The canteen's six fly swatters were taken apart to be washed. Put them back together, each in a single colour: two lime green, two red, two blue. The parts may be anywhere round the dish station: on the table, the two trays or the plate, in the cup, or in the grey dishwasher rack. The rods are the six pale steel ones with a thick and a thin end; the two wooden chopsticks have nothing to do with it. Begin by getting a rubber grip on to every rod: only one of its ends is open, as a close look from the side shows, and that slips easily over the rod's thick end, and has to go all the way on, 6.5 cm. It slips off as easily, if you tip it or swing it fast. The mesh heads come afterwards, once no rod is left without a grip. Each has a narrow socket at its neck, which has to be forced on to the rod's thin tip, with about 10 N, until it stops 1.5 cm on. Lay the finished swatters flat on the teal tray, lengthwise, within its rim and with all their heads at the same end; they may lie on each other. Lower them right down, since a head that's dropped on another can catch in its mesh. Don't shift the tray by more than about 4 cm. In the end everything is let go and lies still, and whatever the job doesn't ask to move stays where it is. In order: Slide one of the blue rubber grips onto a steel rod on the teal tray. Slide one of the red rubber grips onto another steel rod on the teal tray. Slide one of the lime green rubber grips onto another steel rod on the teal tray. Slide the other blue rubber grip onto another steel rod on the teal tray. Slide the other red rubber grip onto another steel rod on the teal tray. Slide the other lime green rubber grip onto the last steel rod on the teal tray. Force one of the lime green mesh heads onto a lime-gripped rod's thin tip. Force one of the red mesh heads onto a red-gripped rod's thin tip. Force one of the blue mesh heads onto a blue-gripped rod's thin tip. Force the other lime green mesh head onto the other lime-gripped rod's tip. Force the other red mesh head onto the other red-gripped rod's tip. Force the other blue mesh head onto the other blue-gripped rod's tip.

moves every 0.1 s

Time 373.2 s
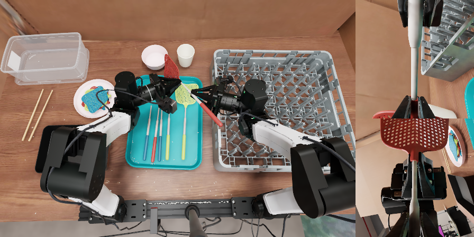C571 R513648324405509531497593464008 L505653338589513543502594467008

R505496505502507499493 L517492489503516497493
R505496504502506499493 L515493492502514497493
R504496503502505500493 L512494495502512497493
R504496502501505500493 L509495498502510498493
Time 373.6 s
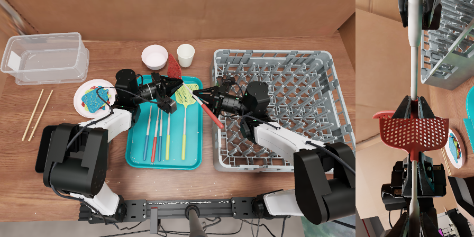C571 R515648323406509534496593465009 L506653337593511536501595467008

R504496500501504500493 L507496501502508498493
R503495502502504500493 L506494502502506499493
R502495503501503500493 L504495502502504499493
R501496504 L503496503502503499493
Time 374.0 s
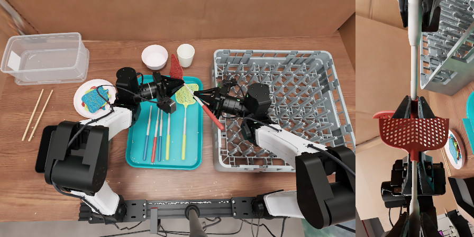C571 R515647323407509535496594465009 L507652337594510532501595467008

R501496504 L503496503502502499493
R501496504 L503496503502502499493
R501496504 L503496503502502499493
R500496504 L503496503
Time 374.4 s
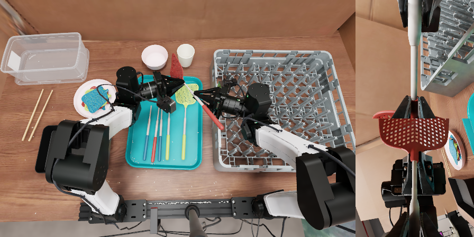C571 R515647323407509536496594465009 L508652337595510531501595468008

R500497503 L502497502
R500498502 L501498501
R500498502 L501498501
R499498502
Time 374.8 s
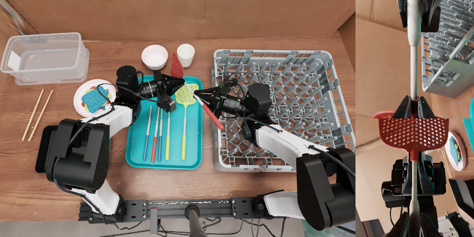C571 R516647323407509537496594466009 L508652338595509530501595469008

R499499502
R499499502
R499499502
R499499501
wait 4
R502501508500504499493 L508497487500507499493
R505503514500508498493 L516494474500514498493
R505503514500508499493 L516494474500513498493
R508505520500511498493 L521491462501520497493
R511508527499515497493 L527488449501527495493
R514509532499518497493 L530485438501532495493
R517511537498521496493 L534483427501538494493
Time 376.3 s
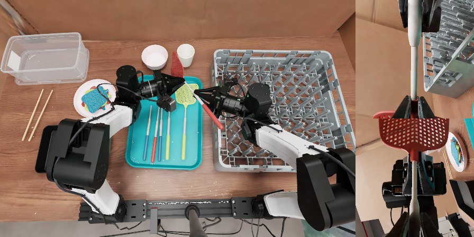C571 R515646324408509537496594466009 L508651338595508530501595470008

R517512536498521496493 L533484428501538494493
R517512536498521496493 L533485428500537494493
R517512536498520496493 L532485428500537494493
R517512536498520496493 L532486428500537495493
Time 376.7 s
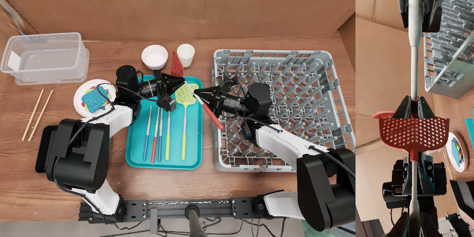C571 R515646324408509537495594467009 L508651338595508531502595470008

R517513535498520496493 L532487428500538495493
R517513535498520496493 L533486428501538495493
R517513535498520496493 L533486428501538495493
R517513536498520496493 L532486428501537495493
